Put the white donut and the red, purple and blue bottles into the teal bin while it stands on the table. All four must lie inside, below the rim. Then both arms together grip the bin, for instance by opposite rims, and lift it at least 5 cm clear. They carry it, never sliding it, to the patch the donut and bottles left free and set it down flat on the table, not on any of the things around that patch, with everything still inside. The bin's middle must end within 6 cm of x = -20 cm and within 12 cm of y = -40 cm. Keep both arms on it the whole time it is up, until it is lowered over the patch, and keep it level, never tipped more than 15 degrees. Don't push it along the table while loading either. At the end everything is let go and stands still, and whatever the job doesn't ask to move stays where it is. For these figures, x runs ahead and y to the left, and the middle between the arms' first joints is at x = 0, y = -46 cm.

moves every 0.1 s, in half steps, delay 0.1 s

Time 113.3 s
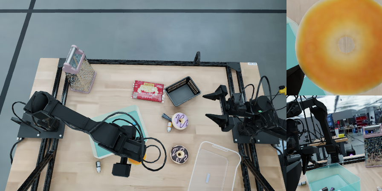C566 R561697330402482505502515599080 L488727287524597495488498401076

L438516542499470507500
L442524540499470507500
L444528540502472508500
L443528538501472506500
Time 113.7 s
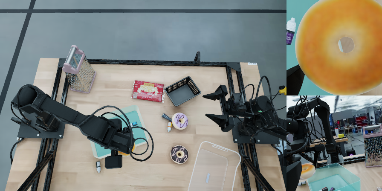C566 R561697330402482505502515599080 L476730296520598500508498400076

L444528540499472507500
L444530540499472507500
L444530540501472506500
L445532537501470506500
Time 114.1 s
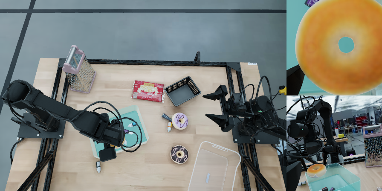C566 R561697330402482505502515599080 L464735304515599504527500404076

L455538531500478504500
L467544523499486503500
L484550513
L495554503
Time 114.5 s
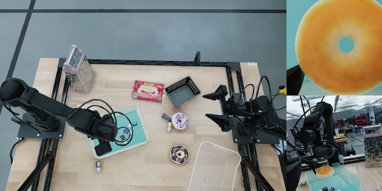C566 R561697330402482505502515599080 L456743310511599506540501408076

L500540500
L500526500
L502512499500500500514
L500506500500500500505
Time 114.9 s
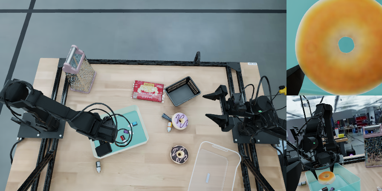C566 R561697330402482505502515599080 L455750310511599506540501408076

hold
hold
hold
hold
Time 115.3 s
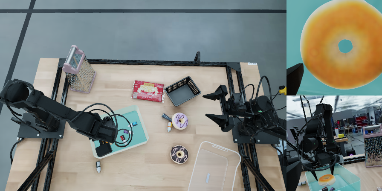C566 R561697330402482505502515599080 L455750310511599506540501408079

L499480498
L496460497
L496438504498502501500
L494426514497504504500
L494436532488508506500
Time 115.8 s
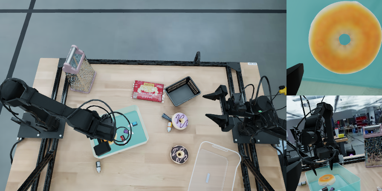C566 R561697330402482505502515599080 L455741310510599505540501408079

L492452547480512510500
L490470543481512512494
L495478530487510509494
L496490515493504504488
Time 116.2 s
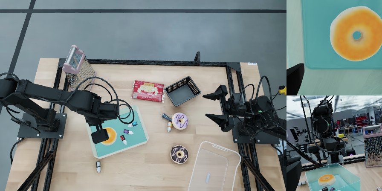C566 R561697330402482505502515599080 L454732318504600494533493406076

L501496506498502501488
L500500500500500500488
L500500500500500500488
L500500500500500500488
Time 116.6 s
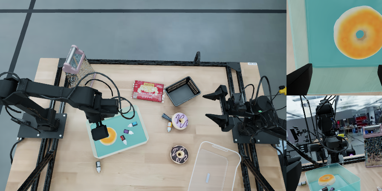C566 R561697330402482505502515599080 L454731319503600492532491406060

L500500500500500500488
L500500500500500500488
L500500500500500500488
L500500500500500500488
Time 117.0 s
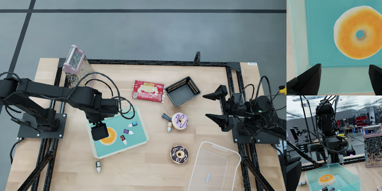C566 R561697330402482505502515599080 L454731319503600492532491406043

L500500500500500500492
hold
hold
hold
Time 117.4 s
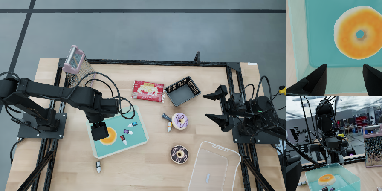C566 R561697330402482505502515599080 L454731319503600492532491406033

L497504517
L491514554498500501500
L482522581496502502500
L482518567
L488510530
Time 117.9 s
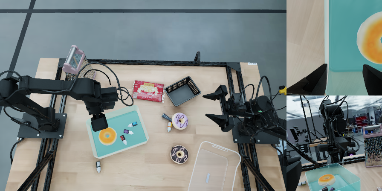C566 R561697330402482505502515599080 L451734330503599490532490406033

L498502505
hold
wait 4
R497496499498500496500
R495492498498500492500
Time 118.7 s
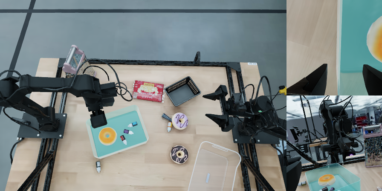C566 R561697330402483505502515599080 L451735332502599490532489406033

R492488497499498489500
R488486499498498487500
R482484500498498483500
R477482498498498479500
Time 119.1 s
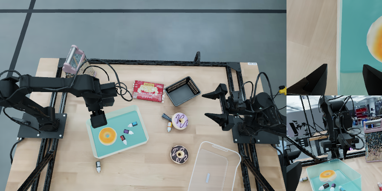C566 R559694329401491504502517599080 L451735332502599490532489406033

R472480498499498476500
R468482498498498474500
R462484499499496471500
R454486498500496469500
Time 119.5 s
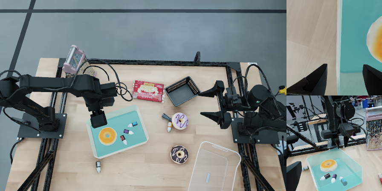C566 R553690329400508502503517598080 L451735332502599490532489406033

R449490497501496466500
R443494493503494465500
R436500492504492464500
R429508489506490463500
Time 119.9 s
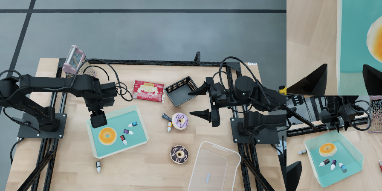C566 R542689328405532498504515599080 L451735332502599490532489406033

R427514485508490462500
R426524481510490462500
R426530477511490463500
R426538473512488462500
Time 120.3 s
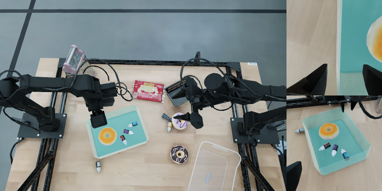C566 R528693324418556494499509600080 L451735332502599490532489406033

R429548471512486462500
R432556467512484462500
R437560464513486464500
R443564462514486466500
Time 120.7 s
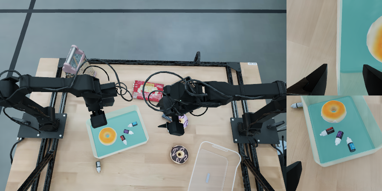C566 R514703318436576492491502600080 L451735332502599490532489406033

R450568463513484469500
R457570463514484470500
R466570463513486473500
R472566467514486475500
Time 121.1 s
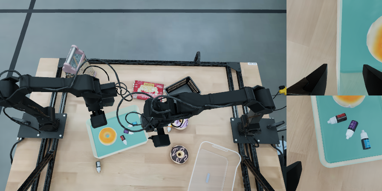C566 R505717310455589494480496598080 L451735332502599490532489406033

R478562469511486477500
R484556472510488479500
R488548477510492484500
R493538481507492487500
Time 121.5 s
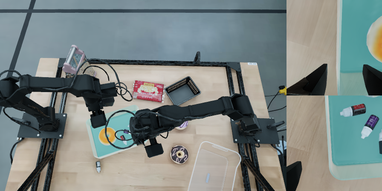C566 R501729304469595498470492595080 L451735332502599490532489406033

R495528487504494491500
R499516494504496494500
R499506498
hold
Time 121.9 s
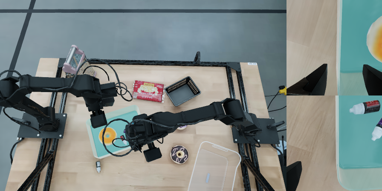C566 R500734302475597500466491594080 L451735332502599490532489406033

hold
hold
hold
R496512497500502500480 L498512501
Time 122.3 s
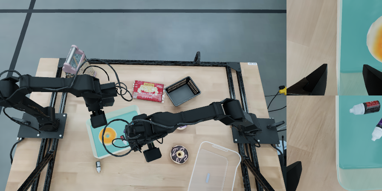C566 R500734302475597500466491594080 L451735332502599490532489406033

R491522496500502500480 L496522502
R491526496500502500488 L496524500499500503500
R492522497500502500487 L498522501
R496522500500502500488 L498522501
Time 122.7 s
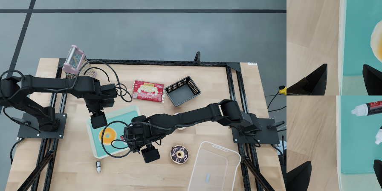C566 R498738302475597500467491594058 L450738332502599489532489406033

R498522501500502500481 L498522501500500500495
R500524500500500500487 L500522500500502500495
R500524500500500500481 L500522500500502500495
R499524498500500500488 L500522500
